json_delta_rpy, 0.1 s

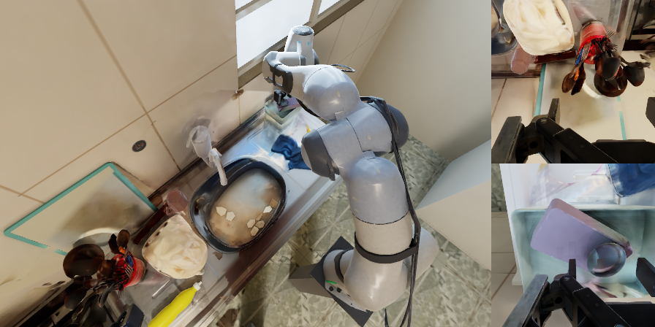R 633 -597 166, 4 0 -100, 0 100 0, 66. L 351 294 442, 49 -1 -87, 2 100 0, 88. Camera 221 41 1007, 32 -31 -90, -69 -72 0

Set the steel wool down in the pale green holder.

{"right": {"position": {"x": 0.0, "y": 0.1, "z": -0.6}}}
